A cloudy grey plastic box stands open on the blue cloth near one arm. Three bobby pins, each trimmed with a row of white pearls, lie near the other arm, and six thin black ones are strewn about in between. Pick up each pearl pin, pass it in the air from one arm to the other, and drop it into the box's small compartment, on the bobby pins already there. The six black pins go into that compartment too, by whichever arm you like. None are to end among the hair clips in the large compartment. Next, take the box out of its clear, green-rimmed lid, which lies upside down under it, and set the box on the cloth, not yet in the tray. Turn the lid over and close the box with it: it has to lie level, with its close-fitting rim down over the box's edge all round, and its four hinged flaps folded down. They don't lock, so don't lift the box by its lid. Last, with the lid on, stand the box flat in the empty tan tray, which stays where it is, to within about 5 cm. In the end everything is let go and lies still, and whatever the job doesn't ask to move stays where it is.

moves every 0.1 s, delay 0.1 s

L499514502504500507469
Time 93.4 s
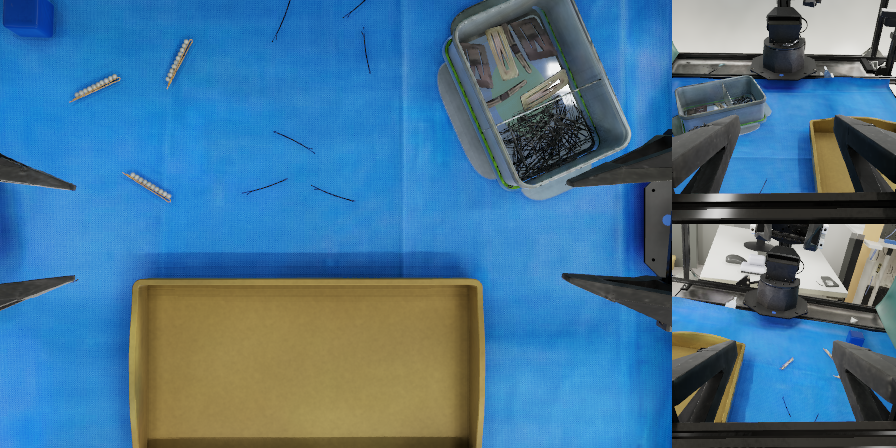C589 R541598249400499499499482598056 L457602250600504499499496400057

L499528505508499514469
L498549508514500525482
L498563510518501533500
L497571512519503540500
L497569512517505543500
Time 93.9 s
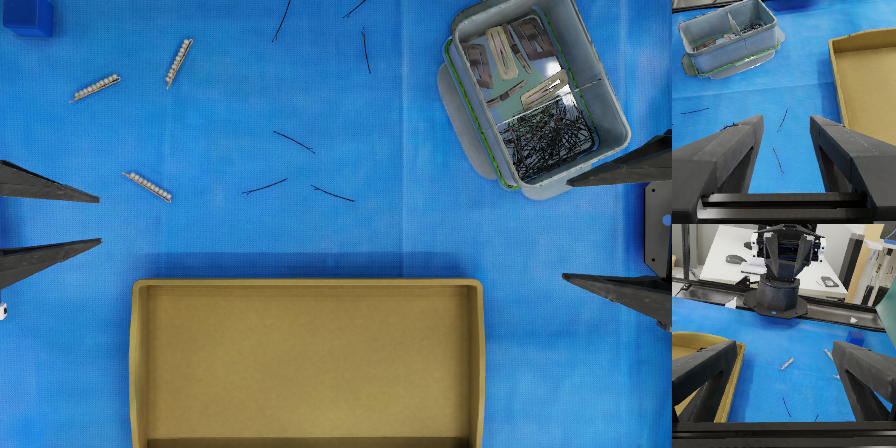C589 R541598249400499499499482598056 L455621252593536502497513401027

L496566512513508546500
L496565511511509548500
L496563510507510548500
L497561509505513548500
L498554509502513543500
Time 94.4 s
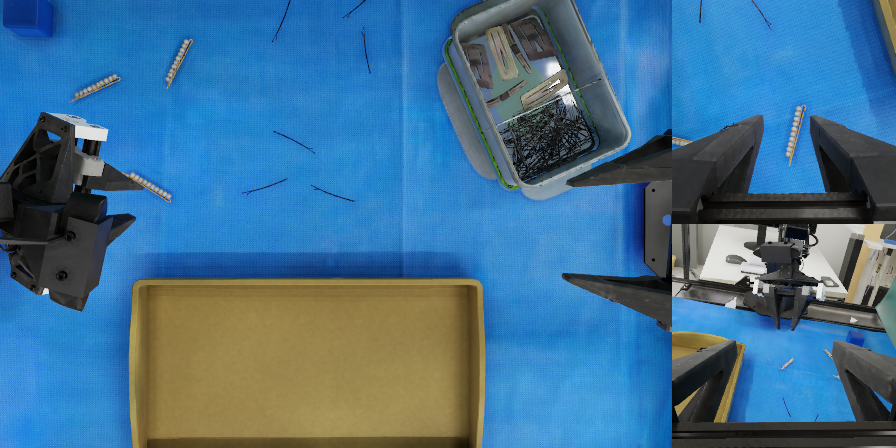C589 R541598249400499499499482598056 L452652257545589503468520407027

L498547508500511539500
L500534506499508526500
L501524504499505515500
L503510502500502506500
L503501502
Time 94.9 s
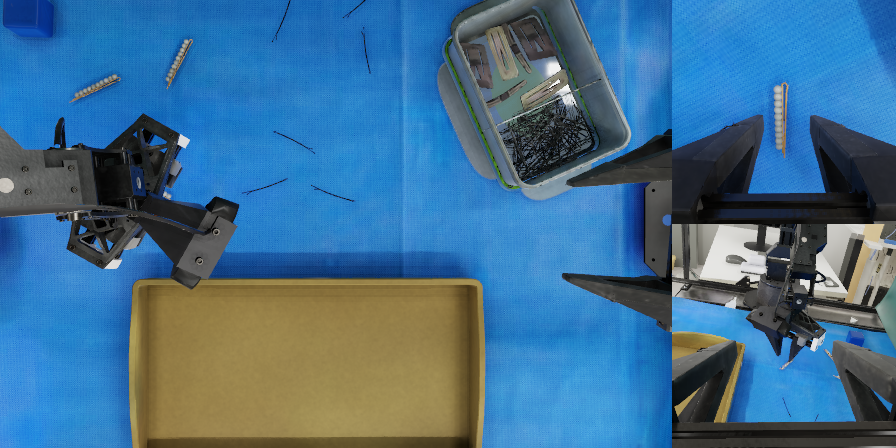C589 R541598249400499499499482598056 L450671259500600500450500413027

L503497501
L504496501
L504495501
L504495500
L503496500
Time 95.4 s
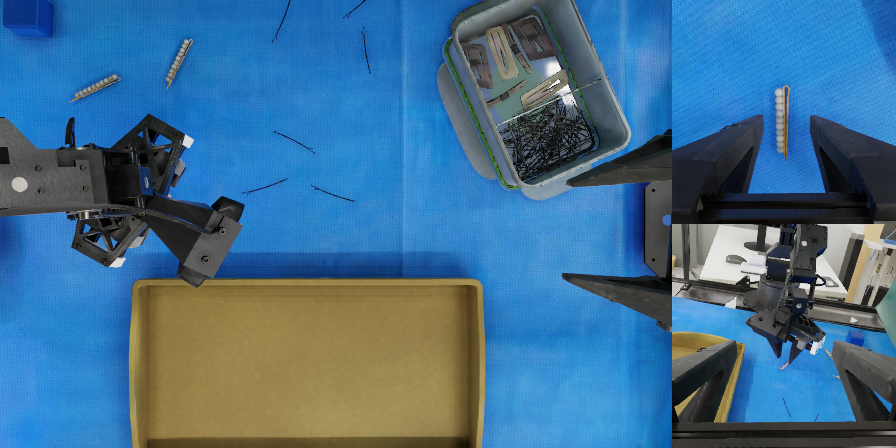C589 R541598249400499499499482598056 L451672259499600500450499414027

L502497500
L502497500
L501498500
L501498500
hold
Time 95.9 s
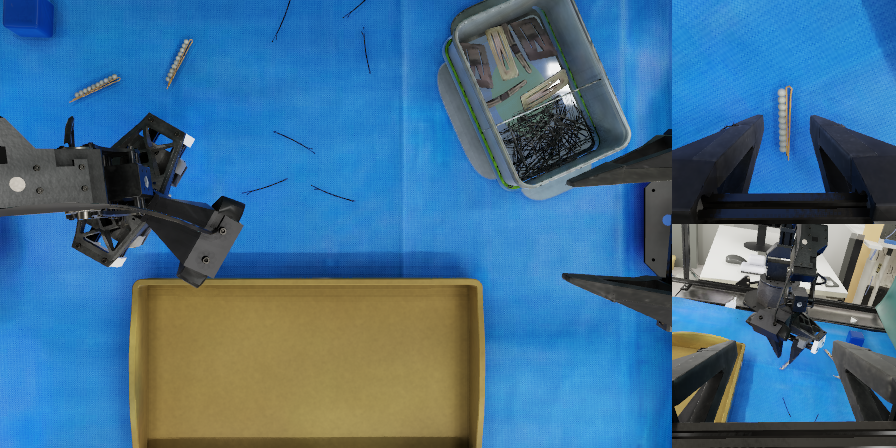C589 R541598249400499499499482598056 L451671259500600500450500414027

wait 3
L499505501499501500500
L498511503
L497513503
L494515502
L493514500
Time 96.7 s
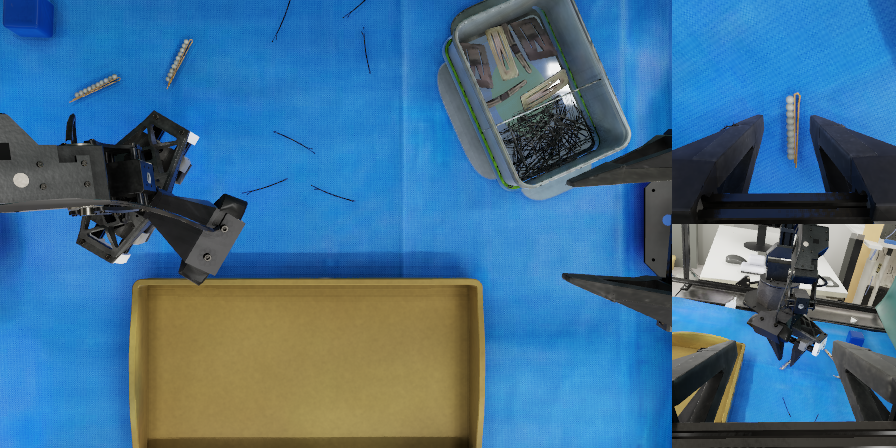C589 R541598249400499499499482598056 L453672260502600500449501414027

L493512500
L493511500
L493511500
L493511500
L493511500
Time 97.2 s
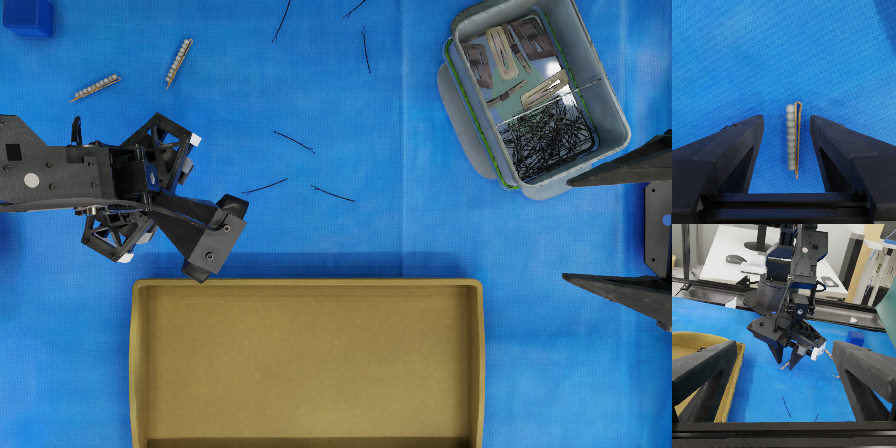C589 R541598249400499499499482598056 L453675260502600500449501414027

L493509500
L493507500
L493506500
L493506500
L493506500
L493506500
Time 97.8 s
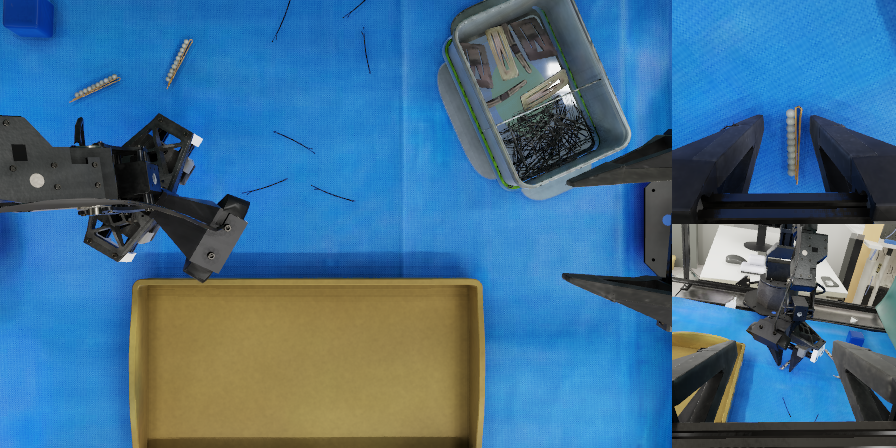C589 R541598249400499499499482598056 L452676260502600500449501414027

L495504500
L495504500
L495504500500501501473
L495504500500501501473
L495504501500500501486
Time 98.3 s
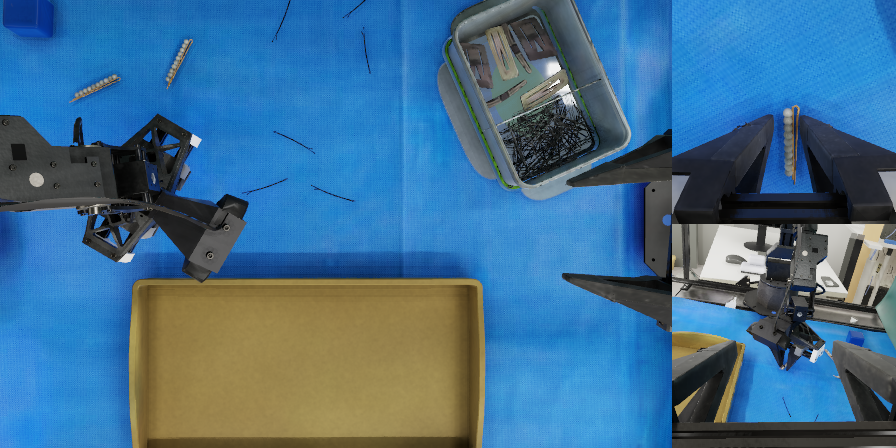C589 R541598249400499499499482598056 L452676260502600499449500414011

L495504501501501502494
L495503501501501502494
L495503501500500502494
L496503500
L496503500
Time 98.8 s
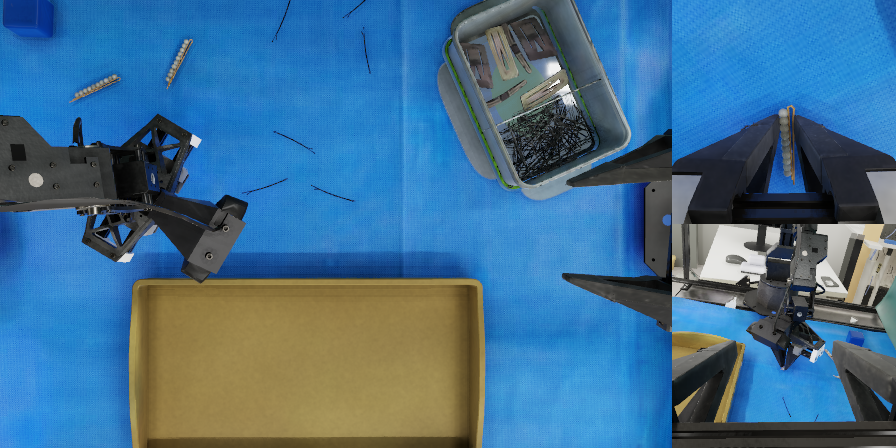C589 R541598249400499499499482598056 L452676260502600499448500414007

L496503500
L496503501
L496503500
L496503500
L496503500
L496503500
R491511505 L498493501500496501494
R482522511501500499500 L500483502500493501494
R476531517519502485500 L514475508497473501494
R475535519536502471500 L530469513496455499494
R474532517542498463475 L542472518494445501494
R474528517542495461475 L545478518493444504494
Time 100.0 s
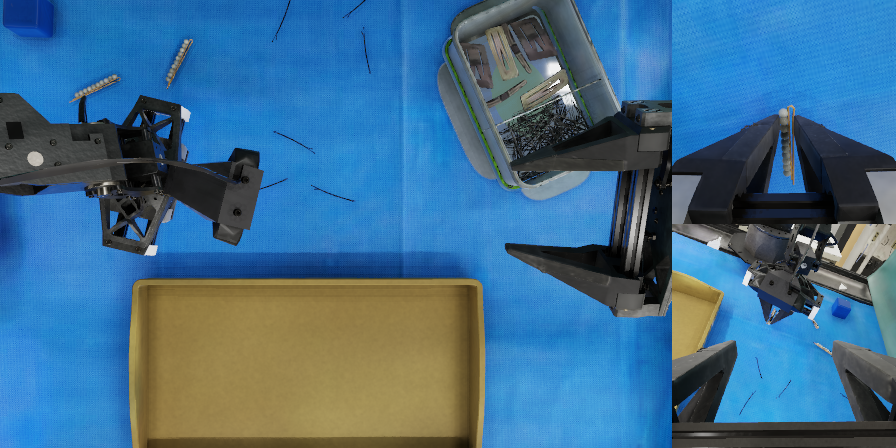C589 R533610254402522503493458591051 L456669263499600496485496401007

R474526516539490459485 L548482519492445506494
R475526516533487457500 L550483520492445507494
R475526515529485455500 L551483521491445509494
R476525515527483455500 L553482521491445509494
R476524515525480454500 L554481522491446510494
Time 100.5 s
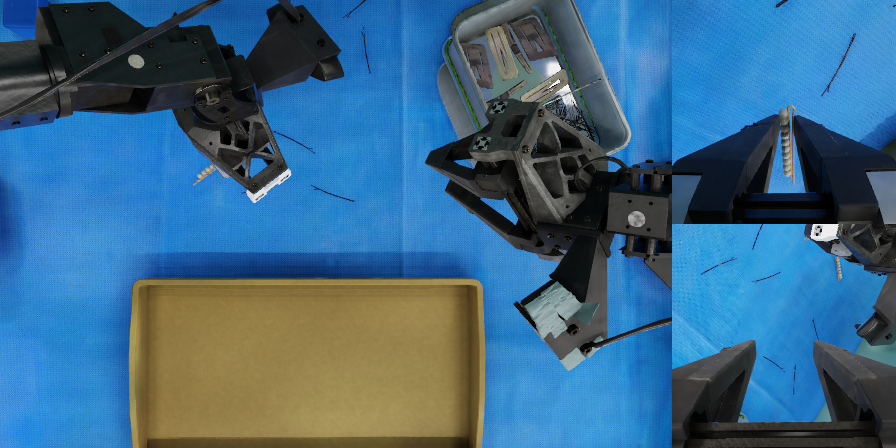C589 R522626261435574516439437548032 L476663271495598482569490428007

R476522516524479453500 L556480522491446510494
R476521517520477452500 L558478524491453510494
R477521517517477452500 L561476526492460508494
R478518515510485469500 L552478522495477504494
R479516514505494485500 L541480518498491500494
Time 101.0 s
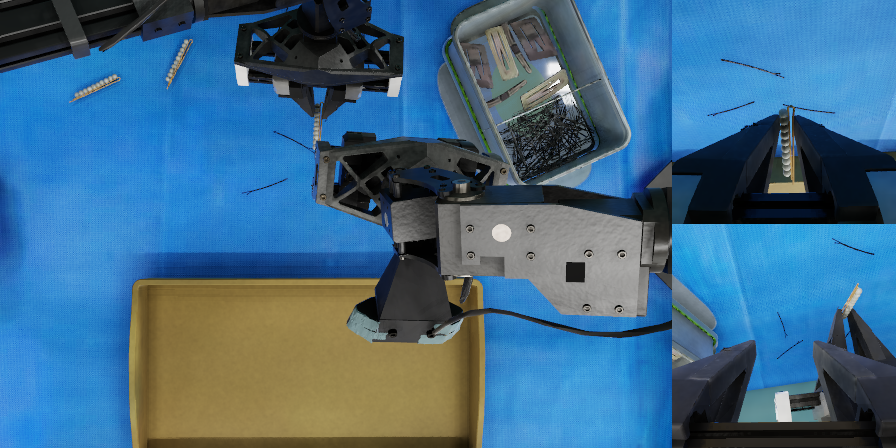C589 R512641267492595531400491503032 L500658282497594466600501495007

R485504510502498497500 L525483509
R492496507 L513486504
R497490506 L506488501
R498489506 L504489501
R498489506 L504489501
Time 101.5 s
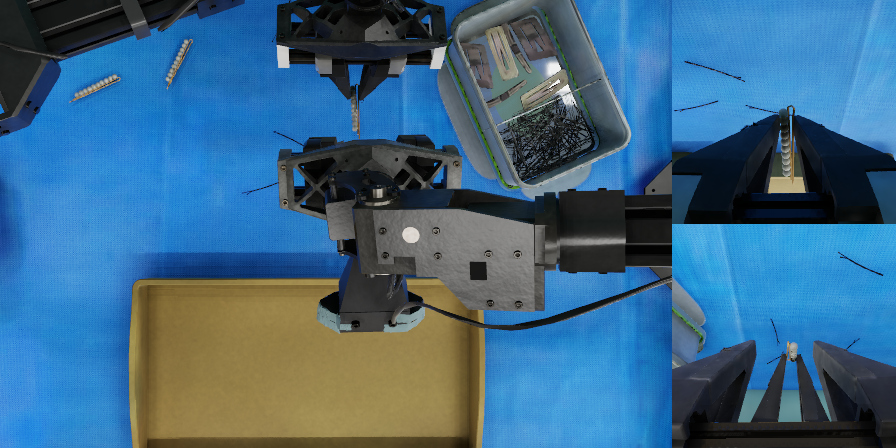C589 R508646268500594533400500498032 L507656285498593464600502499007

R498489506 L504489501
R499490505 L503490500
R499491504 L502492500
R499492501 L501493501
R499495500 L501493500
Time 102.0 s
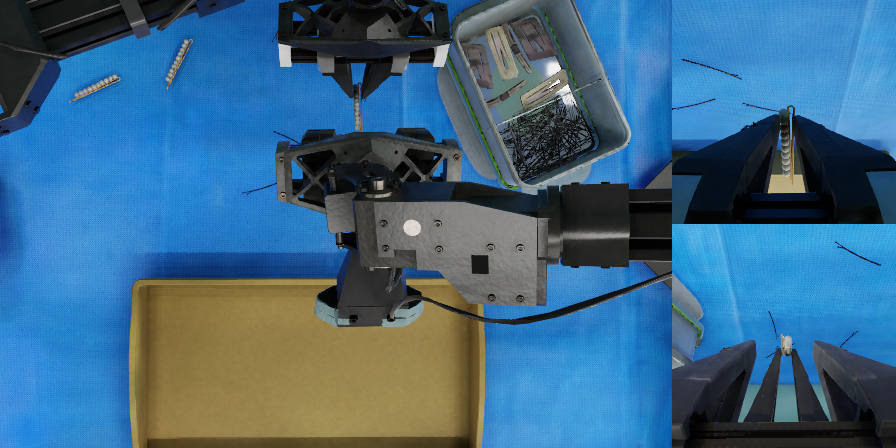C589 R508645269499594533400499499032 L508655285498594465600502500007

R500498500 L500495500
L501495500
L501496500
hold
hold
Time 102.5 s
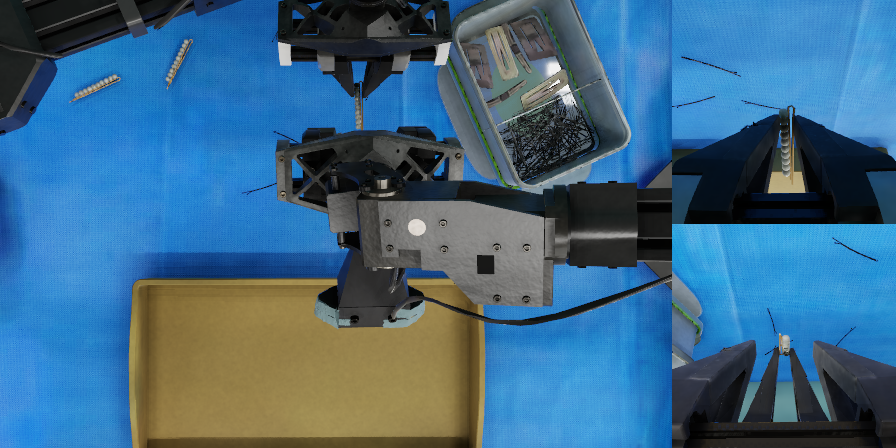C589 R508644270498594533400498499032 L508654285499594465600501500007

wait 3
R501505506
R501509513
R501517517
R503525516
R503525510
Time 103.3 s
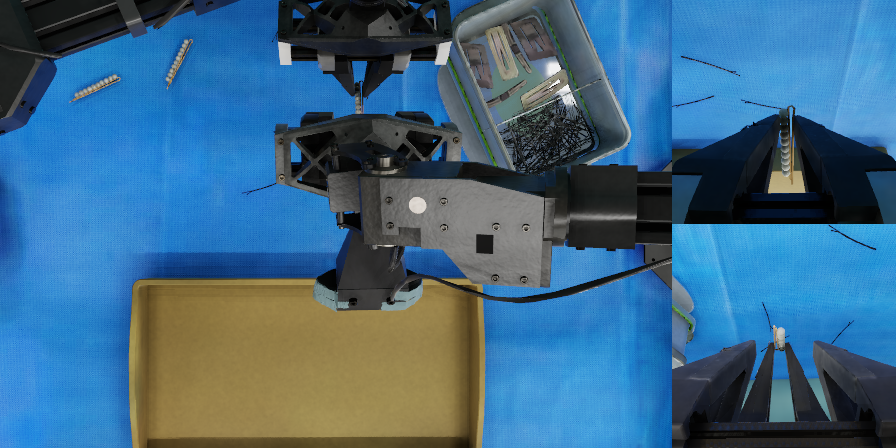C589 R507645274496594534400496499032 L508654285499594465600500500007

R504523505500500497500
R504517502500500497500
R504513501500500497500
R504510500500500497500
R504510500
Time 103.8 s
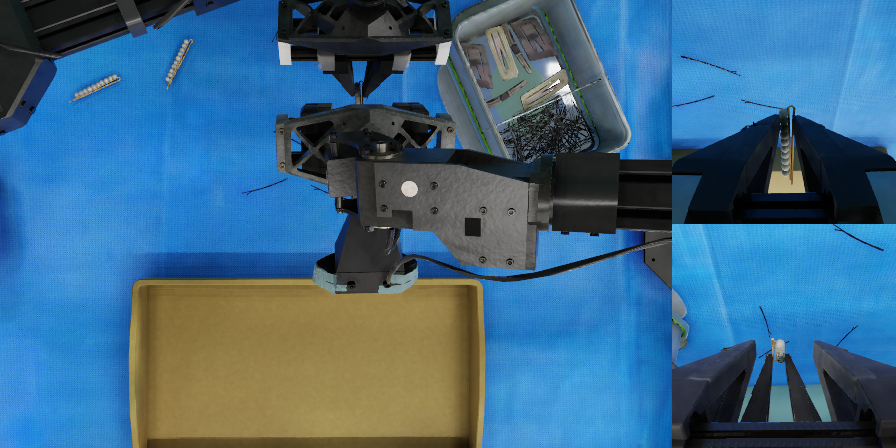C589 R507649276496594534400496499032 L508654285499594465600500500007

R504510500500501497468
R504510500500501497468
R503507500500500498482
R501505499500500499493
R501505499499500499493
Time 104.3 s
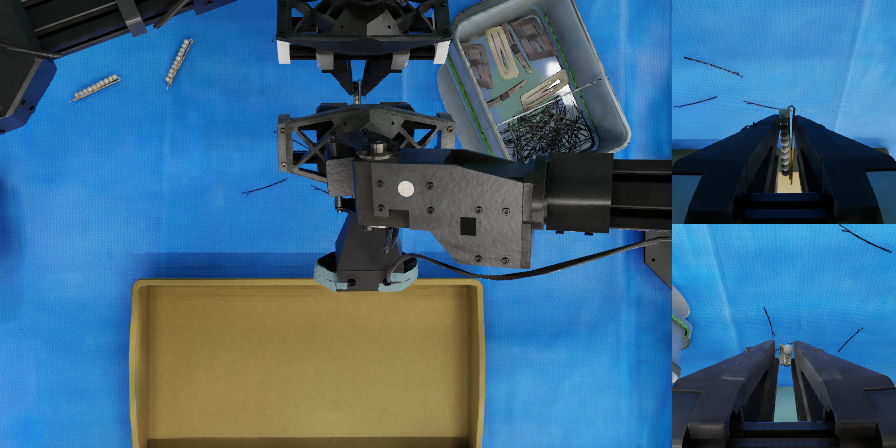C589 R507650276498594534400498499007 L508654285499594465600501500007

R501504499499500499493
R501504499
R501504499
R502505498
R501505498
R501504498
R501504498
R501504498
R501505498
R501504498
R501504498
R501504498 L500501499500500500516
R501504498 L500501499500500500516
R501503498 L500501499501500500512
L498501502
L497501502
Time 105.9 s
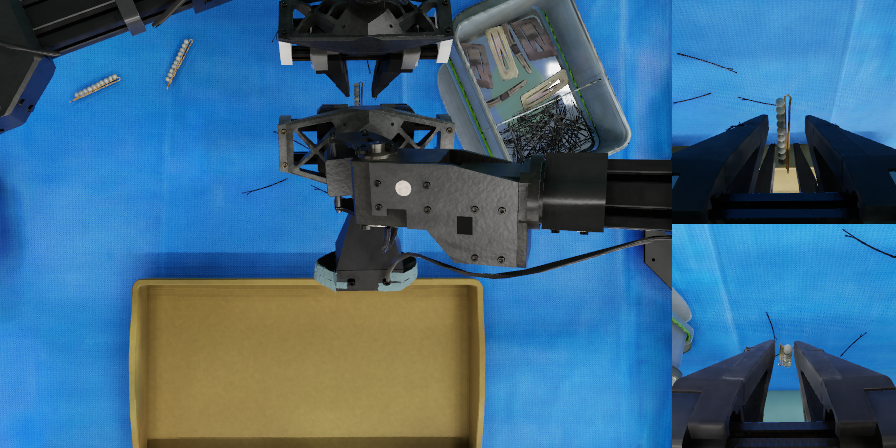C589 R508652276499594534400499499007 L509653285501593464600499500021

L497503501
L498503501
L495490506500500501505
L492476512500500501505
R513499497500503500493 L472485520505504499500
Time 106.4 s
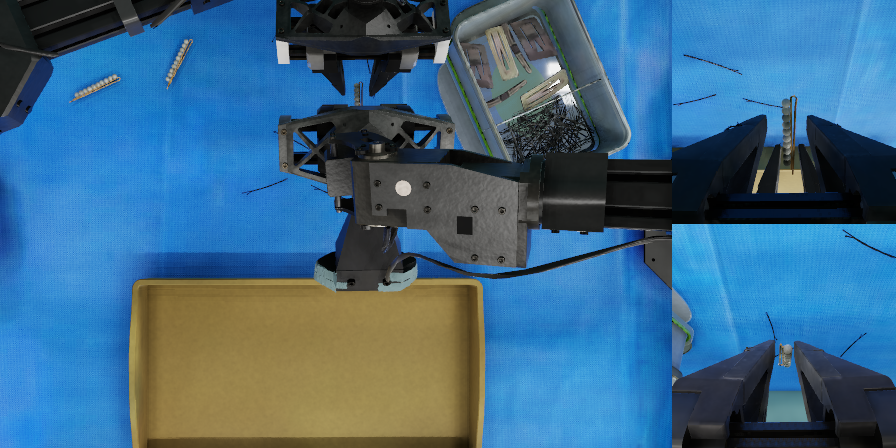C589 R508652276499594534400499499007 L508652285499594465600501499024

R525499493500507501493 L453498528510507496500
R544496489499519502493 L440517531513510496500
R556493485499528502493 L436529529513511497500
R564493482499533501493 L436535524513514498500
R566495481500534501493 L436537523513516498500
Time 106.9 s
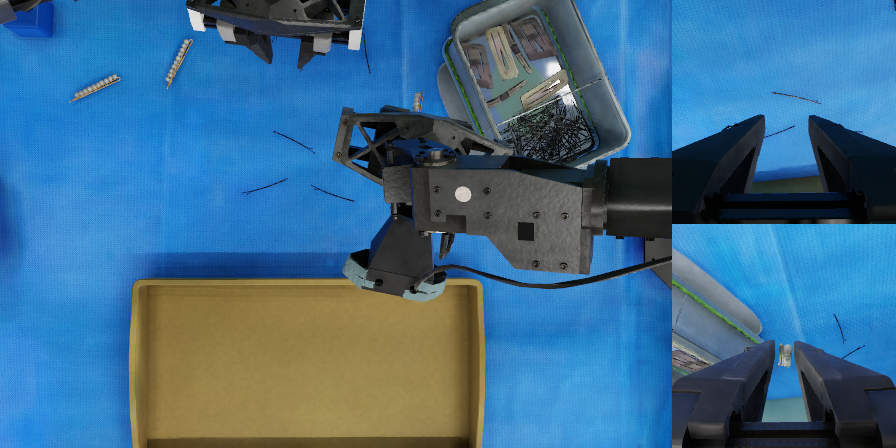C589 R524652273507595532403499526007 L487654294500598480599497484026

R567496489501537501493 L435537522513518499500
R567495497503540501493 L435538522513519499500
R561503508504543498493 L447532519510514500500
R556510516504545495493 L458526515506509500500
R537523514502534493493 L476516508502504501500
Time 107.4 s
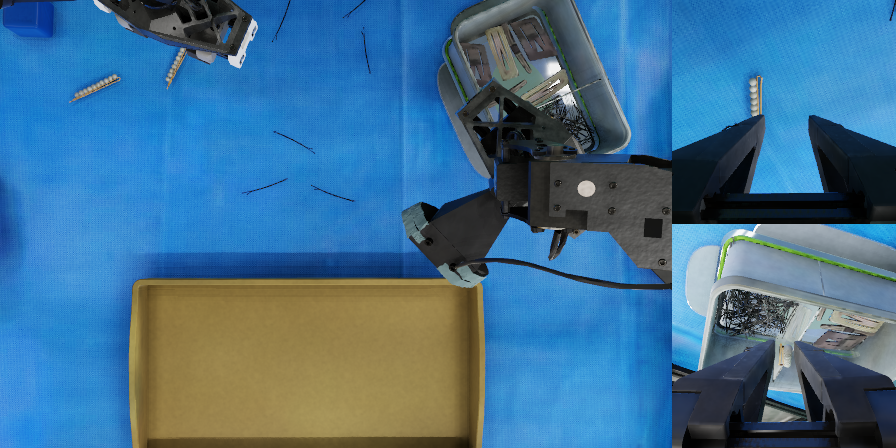C589 R552651272524594525436496577007 L462667301501600498591499459026

R522531508501522492493 L487510505
R510531503500510494493 L494507502
R505526500500504496493 L495508502
R503515500 L496507502
R503508500 L495507502
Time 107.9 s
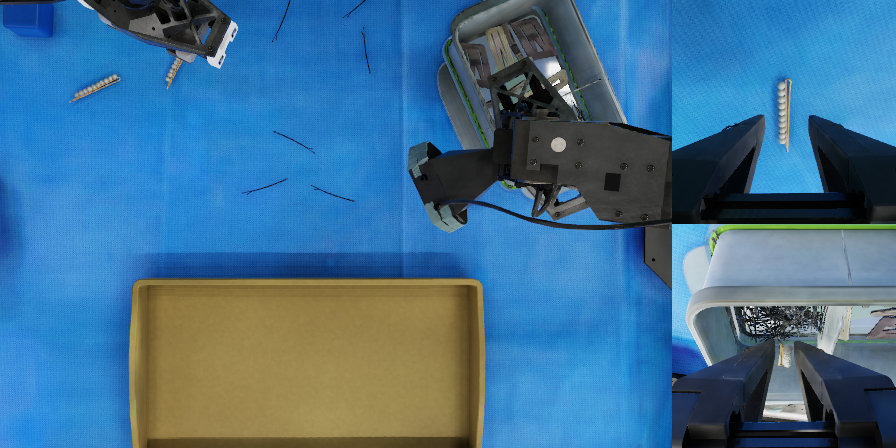C589 R559662275536591518458499591007 L459669302501600500590499457026

R503504501 L496507501
R503503501 L497506501
R502503501 L498505500
R502503501 L498504500
R502502501 L499502500
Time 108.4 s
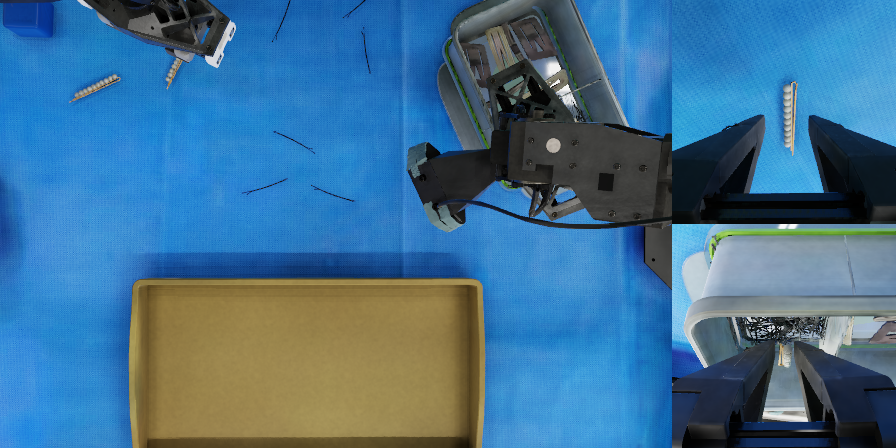C589 R560663275537591518458499591007 L458670303500600500590500457026

hold
hold
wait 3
R500500500500500500514 L502505499501501500500
R500500500500500500511 L503510498
R500500500500500500508 L503512497
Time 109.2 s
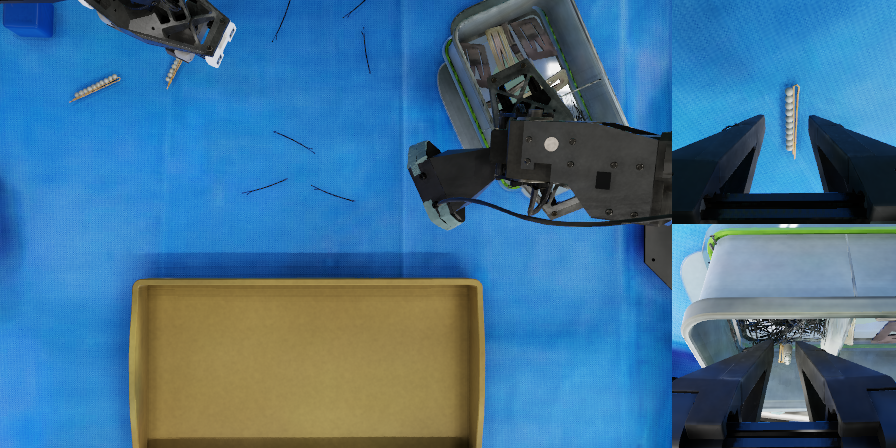C589 R560663275538591518459499591013 L458671303500600500590500457026

L502512496
L502510496
L502508496
L502507497
L502507496
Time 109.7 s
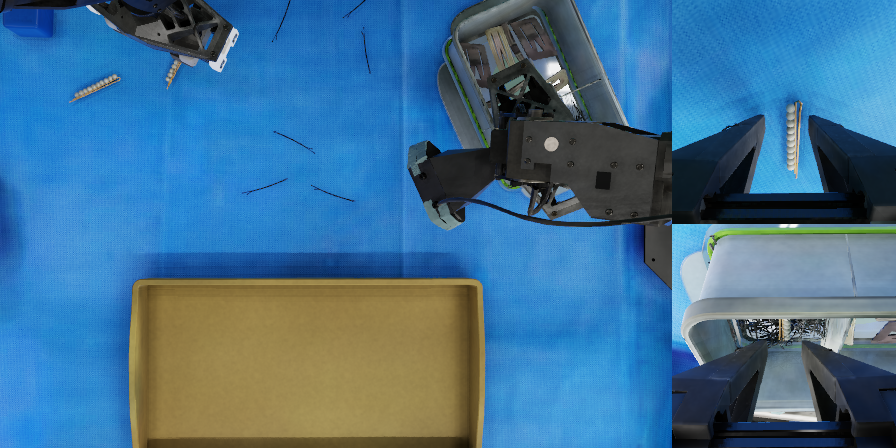C589 R560663275538591518459499591017 L457676303500600500590500457026

L502504497
L502502496
L502502496
L502502496
L502502496
L502502496
L502502496
L502502496
L502502497500501500474
L502502496500501500474
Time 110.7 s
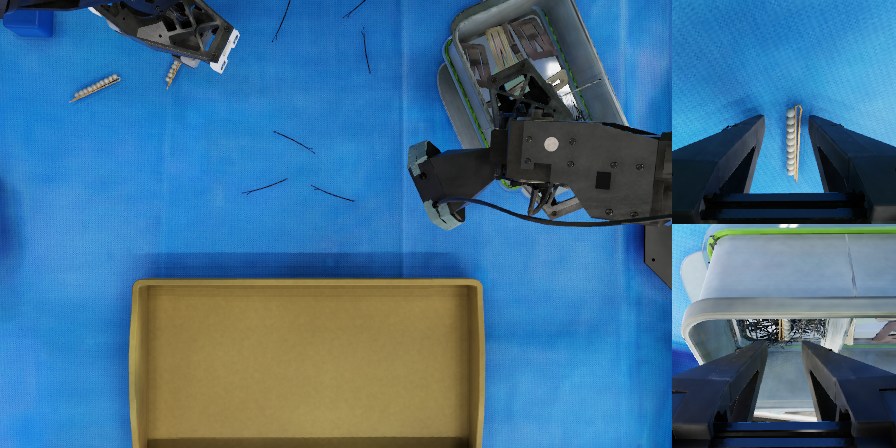C589 R560663275538591518459499591017 L457677304500600500590500456020

L502502496500501500487
L502502496499501500494
L502502496499501500494
L502502496500501500494
L502502496
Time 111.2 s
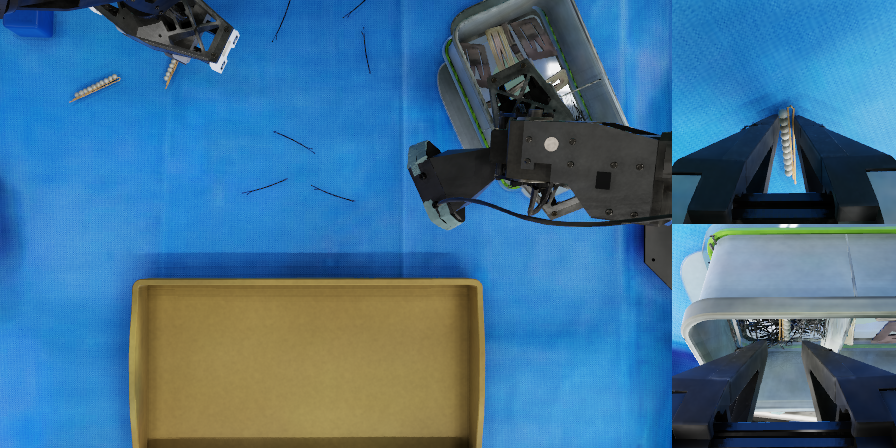C589 R560663275538591518459499591017 L457677304500600501590501456008

L502502496
L502502496
L502502496
L502502496
L502502496
L502502496
L502502496
R498486500 L504492495499499500494
R498473499 L505483494499498500494
R478460498498483507500 L524471488495490499494
R457455497497465513500 L545460485492483498494
R439464495496455511514 L563461479488481499494
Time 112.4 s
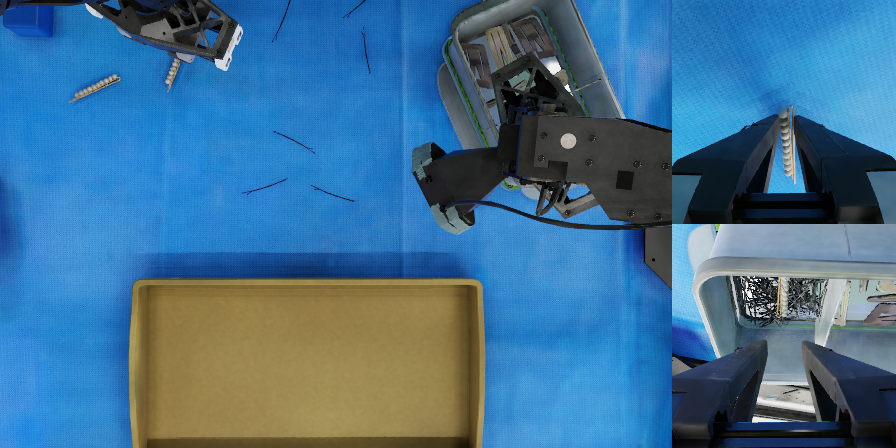C589 R558655275534592520449500586017 L460672302498600496593500464008

R429476492496452507514 L569468474485481501494
R425484491498453503509 L571473471484482503494
R424487491499454502500 L571474471484483503494
R423487491500455501500 L571474471486487503494
R423487491502456501500 L571473472488490502494
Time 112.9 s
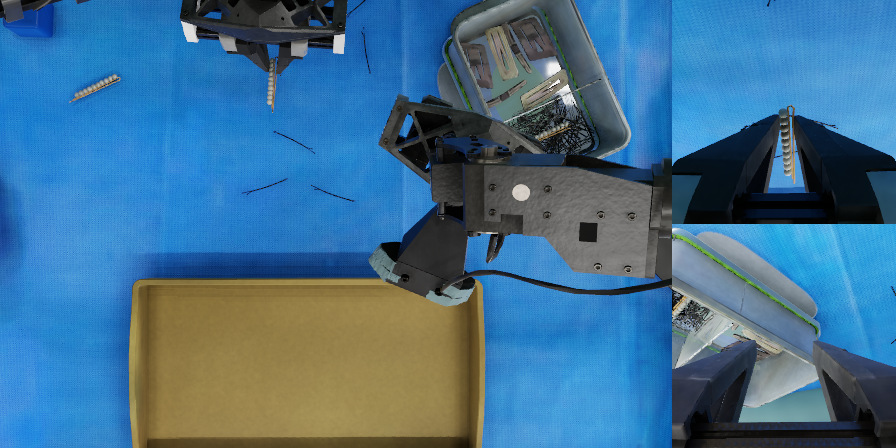C589 R530647272511595531405501531031 L489661293498596473600500494007

R437488491502472502500 L558476476493495500494
R451489491501487503500 L544479480497499499494
R471490494500496503500 L526484487
R484492496500497502500 L513488492
R491492496500497502500 L507490495
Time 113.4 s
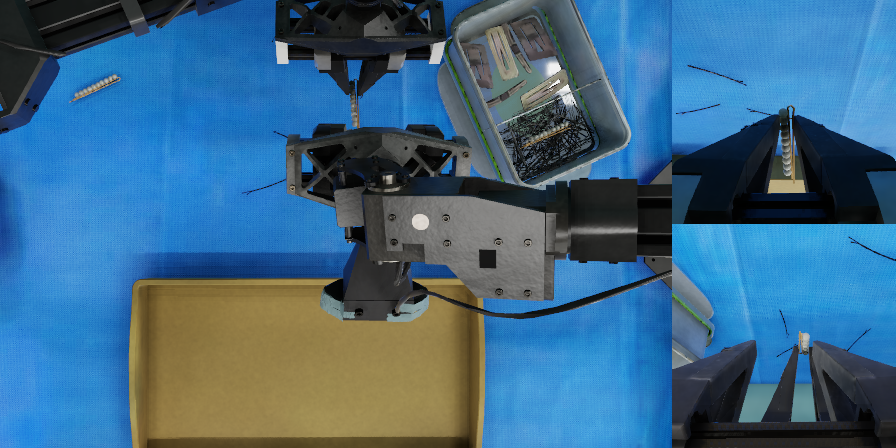C589 R510646271501594534400500501031 L507656286498594465600503500007

R493492496500498502500 L505490496
R494492496 L504490496
R494493496 L505490496
R496494496 L504491496
R497496497 L503493496
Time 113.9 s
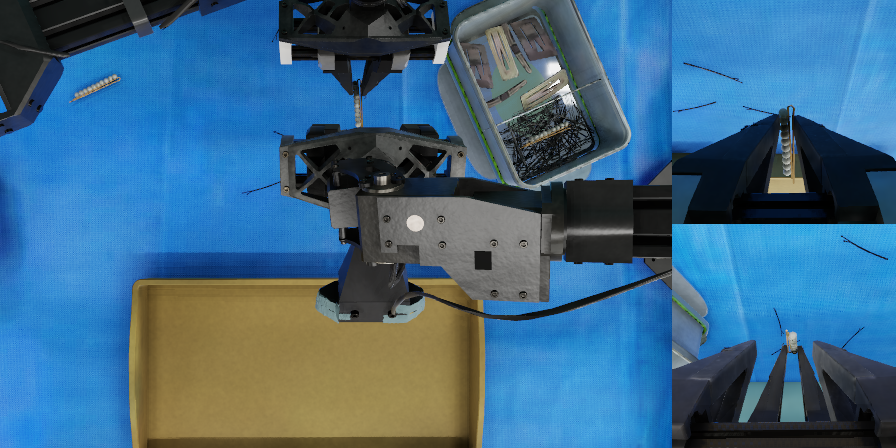C589 R509645270500594534400500500031 L508655286498594465600502500007

R499497498 L502495497
R499497499 L501495499
R500497499 L501495501
R499497499 L500495501
R500498500 L500496501
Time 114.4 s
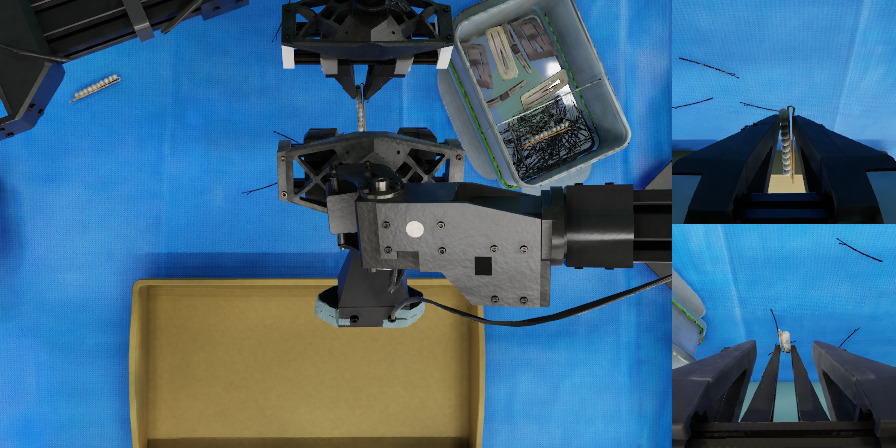C589 R508644270499594534400499499031 L509655285498594465600502500007

R500498500 L499497501
hold
hold
hold
hold
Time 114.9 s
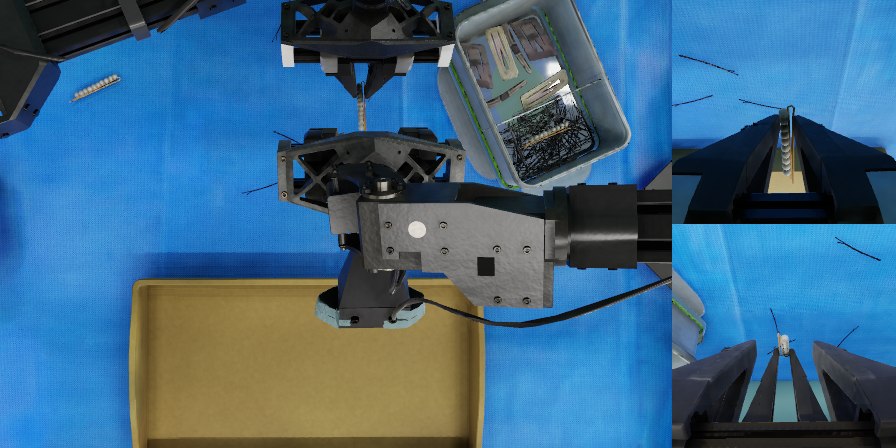C589 R508644269499594534400499500031 L509654285499594466600501500007

hold
R500505506
R501510512
R502519515
R504526518
R504525515
R505523510
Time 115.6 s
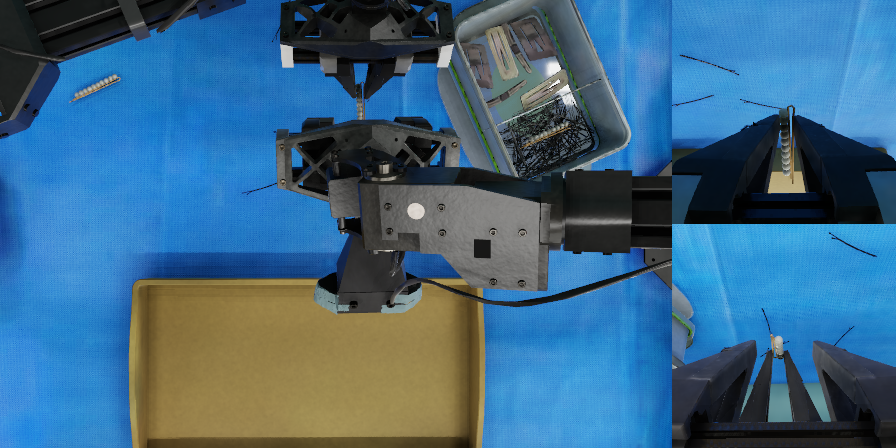C589 R507647273496594534400496499031 L509654285499594466600501500007

R505516506
R506513505
R506510505
R505510505
R505510505500501497468
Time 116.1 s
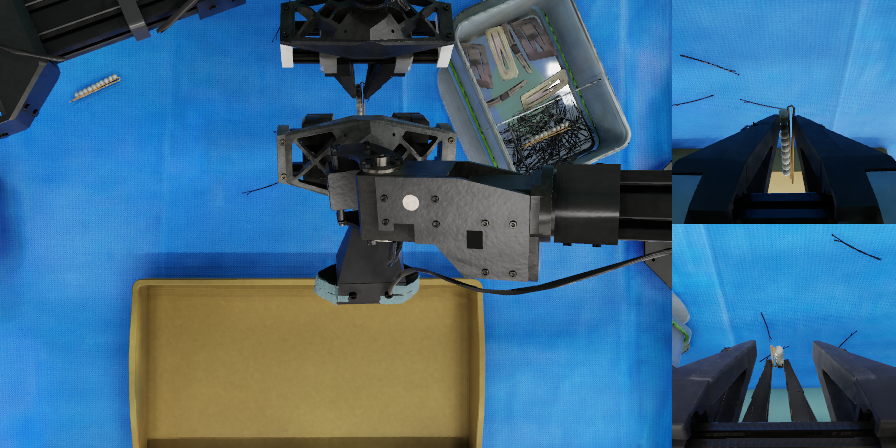C589 R507649274496594534400496499031 L509654285499594466600501500007

R505510505500501497468
R504507504500501498481
R503505502500500499493 L502499499
R502505501500500499493 L502499498
R502504501500500499493 L502499498
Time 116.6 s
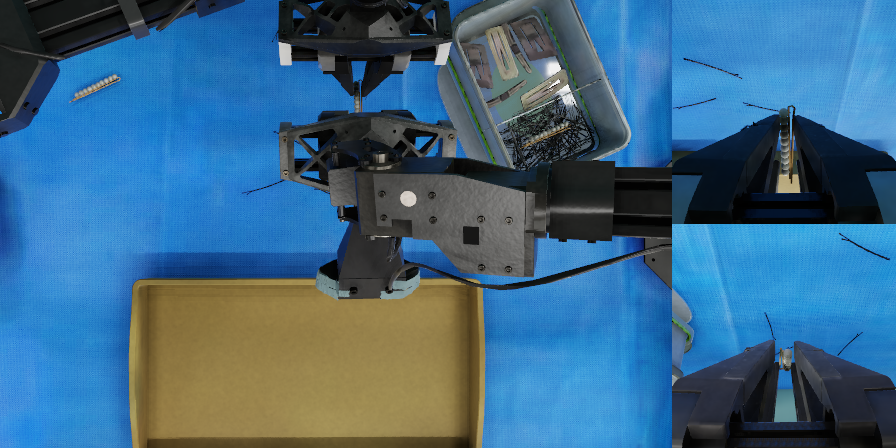C589 R508651275497594534400498499007 L508654285498594466600502500007

R501503501 L502499498
R502504501 L502499498
R502504501 L502499498
R502504501 L502499498
R502504500 L502499498
R501503500 L502499498
R502504500 L501500498
R502504500 L501499498
R502504500 L502499498500500499516
R501503500 L502499498500500499516
R501503500 L501500499500501500512
L497503504
L495504507
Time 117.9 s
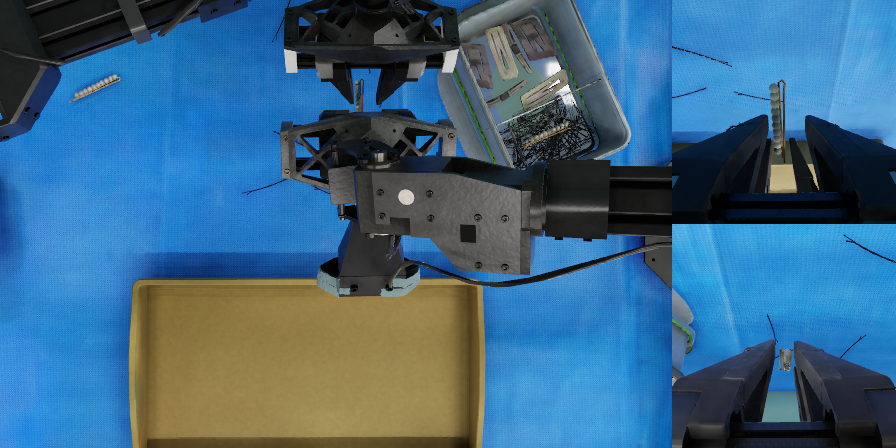C589 R508652275498594534400499499007 L510653283500593464600500499022

L496505507
L496504505
L494491509501499501505
L492478514501499501505
R513499497500504501493 L471481516503507498500
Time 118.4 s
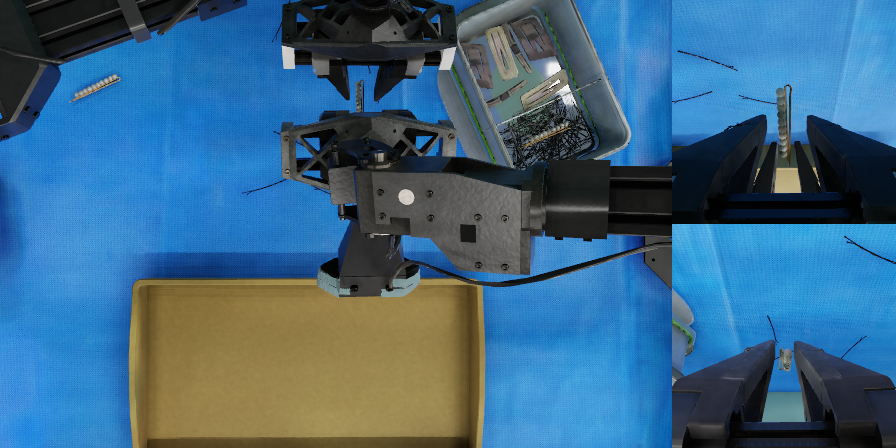C589 R508652275498594534400499499007 L509652284498594465600501499025

R526498494499507500493 L453487516506515493500
R544495490499519501493 L441503513507521492500
R556493486499529502493 L437515509508524494500
R564493484499533502493 L436523507508525495500
R566494482500534501493 L436525505509527495500
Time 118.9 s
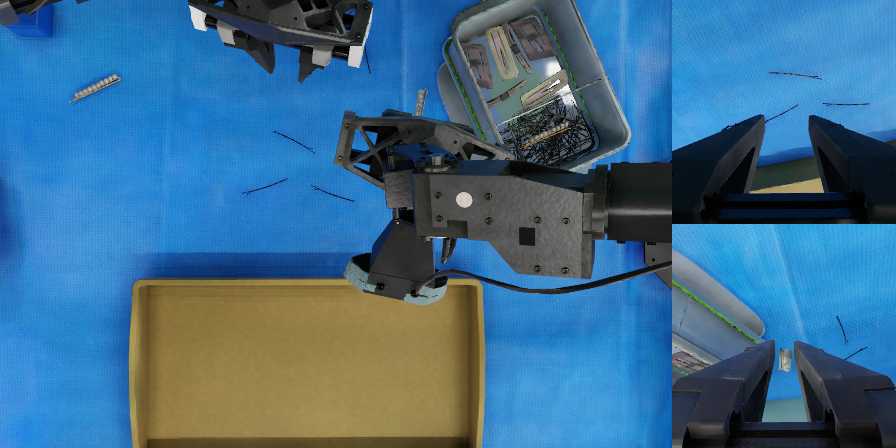C589 R525652273508595532404499526007 L487651289498597474595494471026

R567495489501537501493 L436525505509527495500
R567496496502540501493 L435526505509528496500
R561503506503542498493 L435526505509528497500
R555510514504544495493 L435527505509528497500
R538523512503533493493 L435527505509529497500
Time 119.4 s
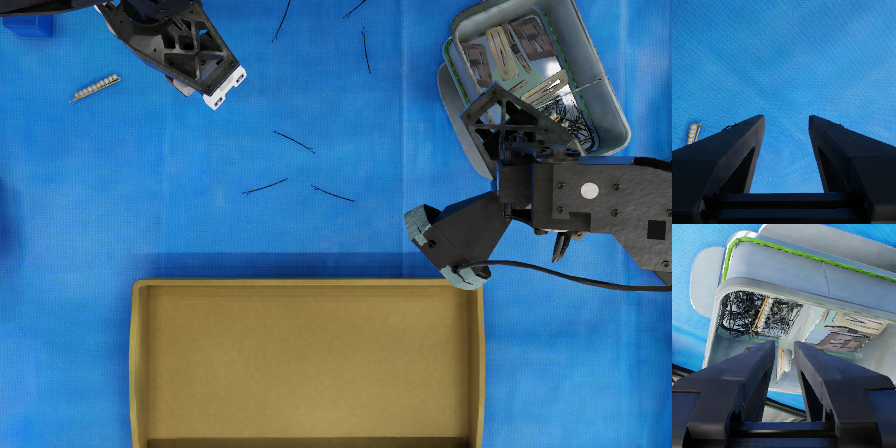C589 R553652271524594524436497577007 L460661291499599489572493431026

R523532507502522492493 L434528505509529498500
R510531501500510494493 L446524502506521500500
R504526500500504497493 L458520501503513501500
R503515500 L476514499501506502500
R502508500 L487510498
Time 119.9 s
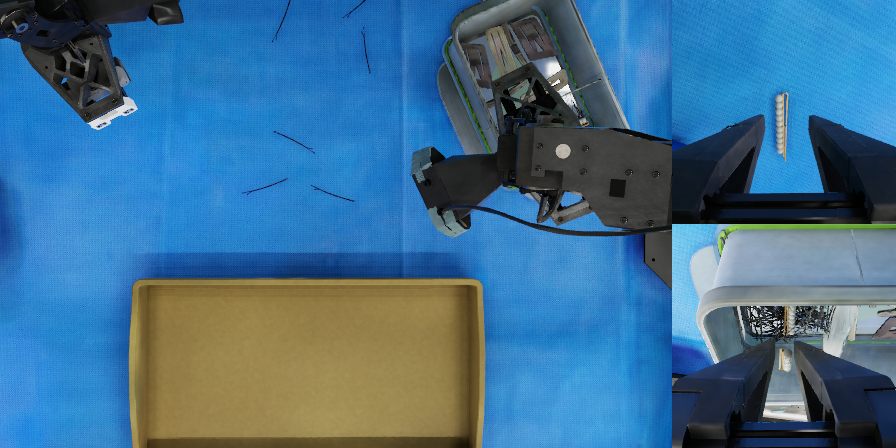C589 R560662274536592518458499591007 L438668294502600501545500411026

R502504500 L494507497
R502503500 L495507497
R503503500 L495507497
R502502500 L496506498
R502502500 L497505498
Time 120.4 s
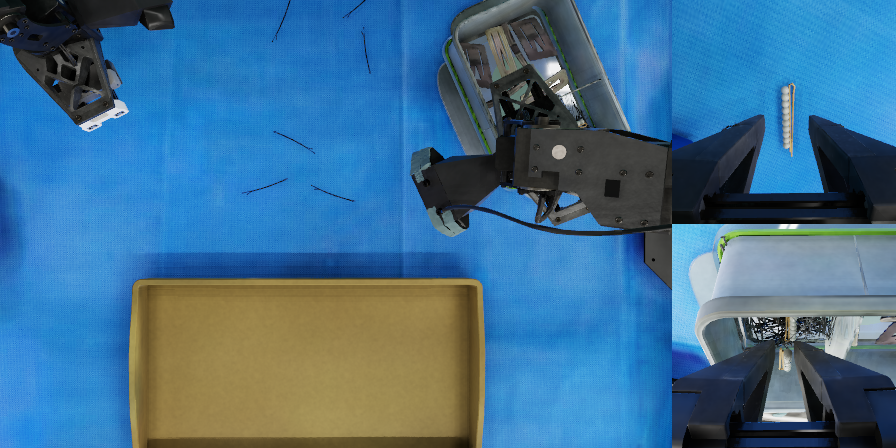C589 R560663274536591518458499591007 L436669293501600501544501410026

R501501501 L499503499
L499502500
hold
hold
hold
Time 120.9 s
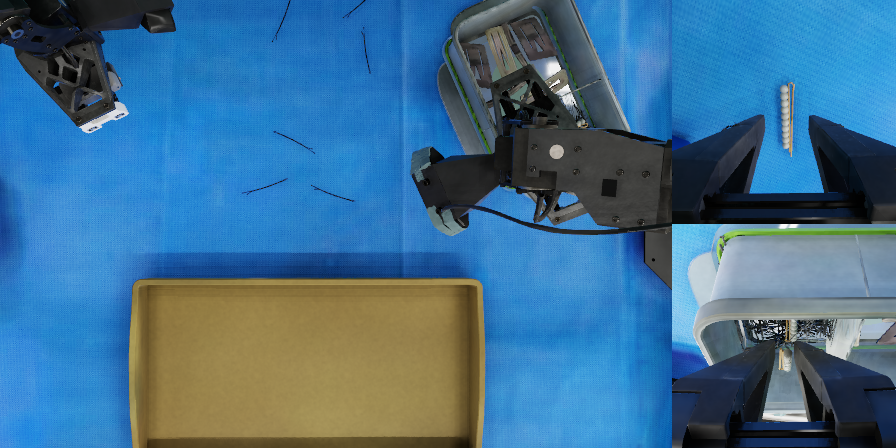C589 R561664274537591518459499591007 L436670293500600500544500410026

hold
R500500500500500500514 L500505500
R500500500500500500511 L500510499
R500499500500500500508 L500512499
L500512499
L500511499
L500509499
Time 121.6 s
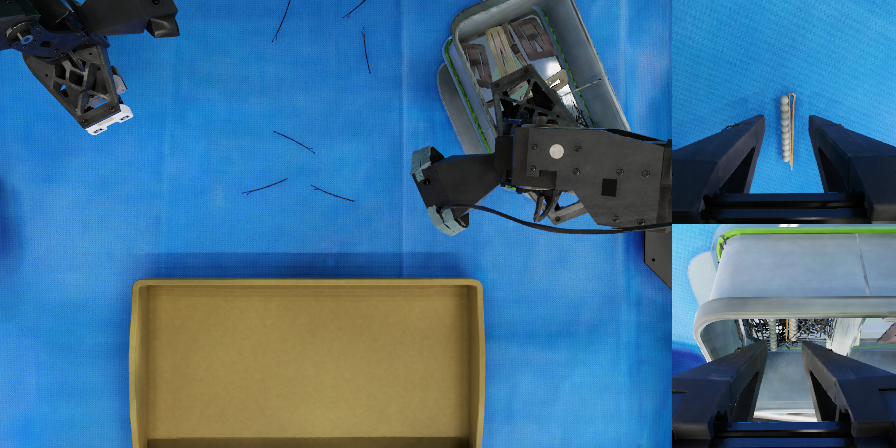C589 R561663274537591518459499591017 L436674293500600500544500410026

L500508499
L500507499
L500504499
hold
hold
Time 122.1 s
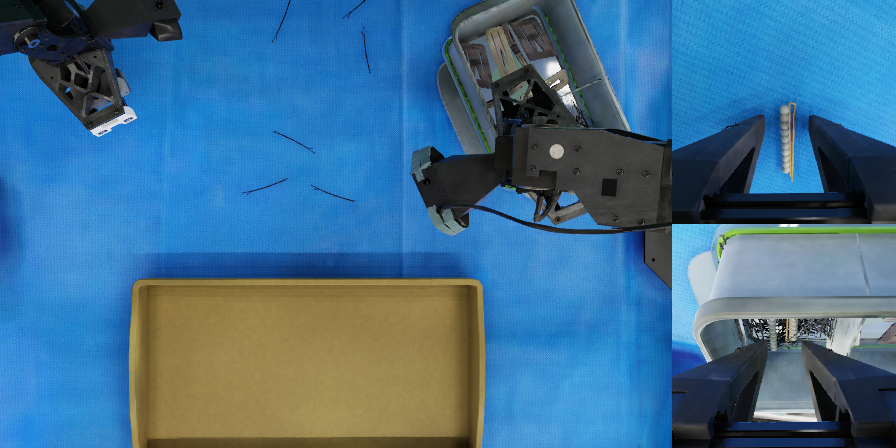C589 R561663274537591518459499591017 L436677293500600500544500410026

L500502499
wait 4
L499502499
hold
L500502499499500499474
L500502499499500499474
L499502499499500500486
L499502498500500501494
L499502498500500500494
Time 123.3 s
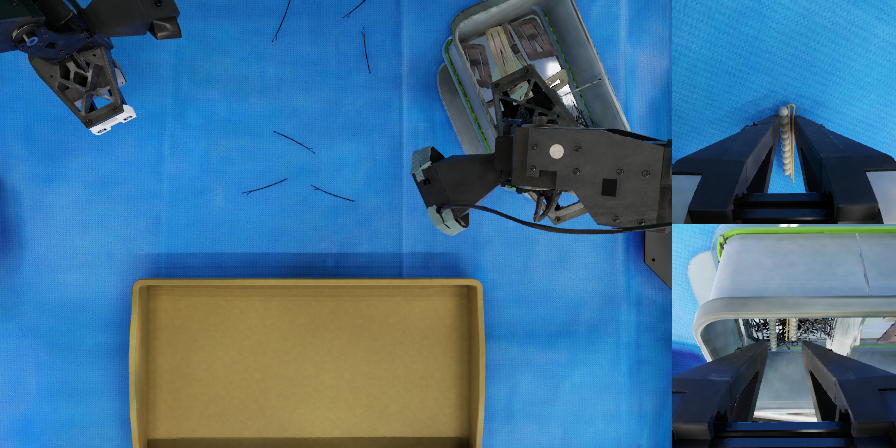C589 R561663274537591518459499591017 L436677294501600500544500410007

L499502498499500500494
L500502498
L499502498
L499502498
L499502498
L499502498
L499502498
L499502498
L499502498
R499487500 L501492498500498500494
R498473500 L503481498500496500494
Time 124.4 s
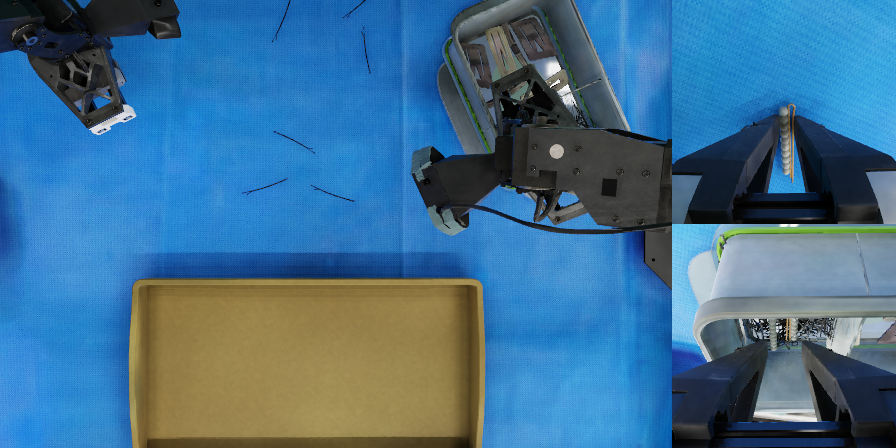C589 R561663274537591518459499591017 L436676294501600500544500410007

R478462499498483505500 L527471495496484500494
R459458498496466511500 L552465495494473498494
R441468495496455509514 L572469491491467500494
R432480493497452505514 L579475489489466503494
R427489493498453501509 L582477489488465505494
